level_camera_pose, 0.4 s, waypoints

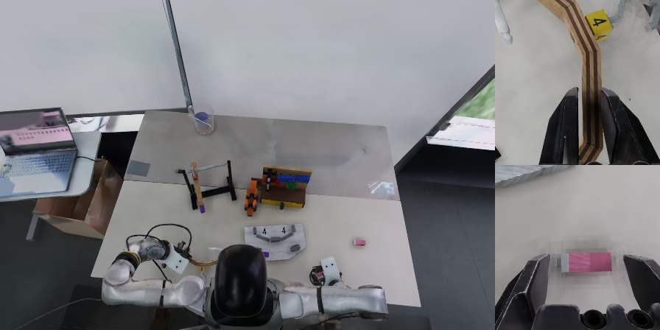R 262 1105 203, -16 82 54, 96 0 28, 57. L -210 1061 243, 54 84 2, -48 33 -81, 14. Camera 1136, 0 86 51, 100 0 0
R565776301484582554596500528057 L448765311554584502452533419014

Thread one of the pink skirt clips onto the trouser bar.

R565779301484582555596500528057 L448765311554584502452533419000
